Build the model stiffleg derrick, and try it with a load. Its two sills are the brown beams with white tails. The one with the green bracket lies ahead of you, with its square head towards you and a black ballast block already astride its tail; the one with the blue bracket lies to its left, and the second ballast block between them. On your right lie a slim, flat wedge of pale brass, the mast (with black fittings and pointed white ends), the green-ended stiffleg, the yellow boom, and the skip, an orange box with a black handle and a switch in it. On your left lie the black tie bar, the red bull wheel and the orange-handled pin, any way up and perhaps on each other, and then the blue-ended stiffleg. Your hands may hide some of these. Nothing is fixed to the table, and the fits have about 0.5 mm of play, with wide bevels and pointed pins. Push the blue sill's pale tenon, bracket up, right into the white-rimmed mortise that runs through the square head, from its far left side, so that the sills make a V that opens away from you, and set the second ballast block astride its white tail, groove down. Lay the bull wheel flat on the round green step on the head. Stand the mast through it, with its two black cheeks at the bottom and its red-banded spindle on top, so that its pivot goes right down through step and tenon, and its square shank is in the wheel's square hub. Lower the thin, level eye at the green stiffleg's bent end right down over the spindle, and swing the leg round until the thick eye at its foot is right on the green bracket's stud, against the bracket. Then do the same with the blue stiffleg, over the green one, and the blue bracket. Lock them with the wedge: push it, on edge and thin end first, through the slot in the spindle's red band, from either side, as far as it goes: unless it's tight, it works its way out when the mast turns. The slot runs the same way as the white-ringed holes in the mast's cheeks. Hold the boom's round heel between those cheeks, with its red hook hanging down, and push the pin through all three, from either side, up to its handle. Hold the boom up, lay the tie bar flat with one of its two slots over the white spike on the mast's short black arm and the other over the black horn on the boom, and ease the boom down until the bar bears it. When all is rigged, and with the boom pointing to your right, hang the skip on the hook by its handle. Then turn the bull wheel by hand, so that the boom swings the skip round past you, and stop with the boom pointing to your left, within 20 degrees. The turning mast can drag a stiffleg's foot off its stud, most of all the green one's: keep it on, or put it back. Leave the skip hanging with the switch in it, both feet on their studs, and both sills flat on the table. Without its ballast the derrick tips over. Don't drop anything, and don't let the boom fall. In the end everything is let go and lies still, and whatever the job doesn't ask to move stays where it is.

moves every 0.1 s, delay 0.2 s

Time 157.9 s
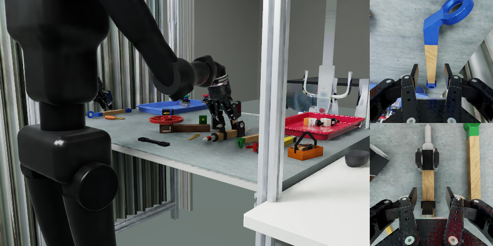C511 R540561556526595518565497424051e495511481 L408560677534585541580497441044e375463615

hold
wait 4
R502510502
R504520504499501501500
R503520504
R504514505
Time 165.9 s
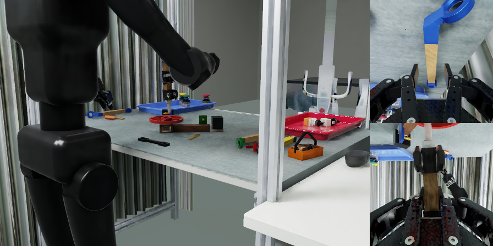C511 R482524587444529577419499442023e504505479 L408560678534584541580497441044e375464615

R498499500
R498499500
R498499501
R498499500
hold
hold
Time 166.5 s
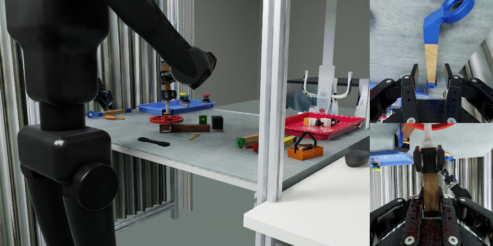C511 R482524587445530578418497443023e504505479 L408560678534584541580497441044e375464615

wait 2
R500506500
R499512500501499502490
R499516499
R499517499
R499515500
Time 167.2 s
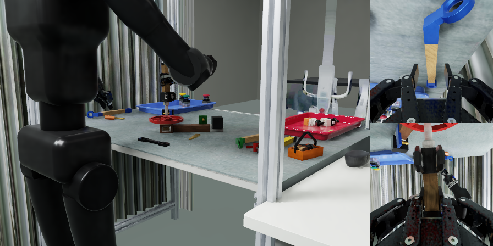C511 R481527587443528578419496442023e503505479 L408560678534584541580497441044e375464615

R499515500
R499514499
R499514499
R501513500499498500490e505495505
R501510501499496500490e508491508
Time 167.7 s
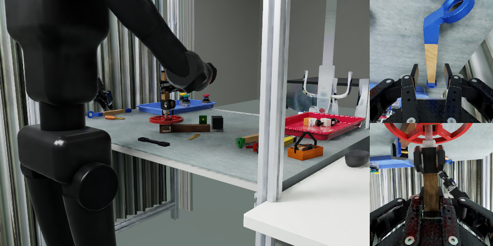C511 R481534587443527578419496442023e502507480 L408560678534584541580497441044e375464615

R501507500499501499490
R500506500500507499490
R500506497500502499490
R501506496499494500490
R502506499499498500490
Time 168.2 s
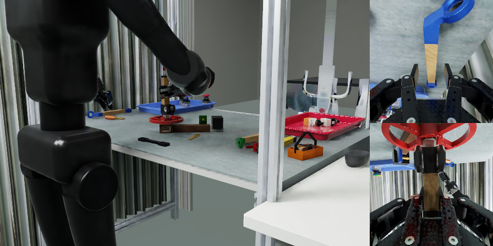C511 R481538587445527579418496443023e502507480 L408560678534584541580497441044e375464615

R501506503499505499490
R500506501500501499490
R499505498500496500490
R500504499500499500490
R501504500500502499490e503498498
